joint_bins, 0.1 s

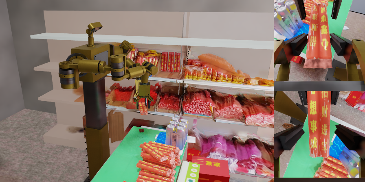R joints -1 83 3 -51 99 85 -56, 403 -62 223, -12 24 -96, 91 42 -1, 76. L joints 43 74 -21 -117 -27 74 -35, 373 -1 217, 32 -67 -67, -91 -42 0, 55. Camera 932 -1680 984, -32 88 -34, 94 34 0

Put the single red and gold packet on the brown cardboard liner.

133 125 130 129 131 134 126 213 128 128 128 128 128 128 128 118
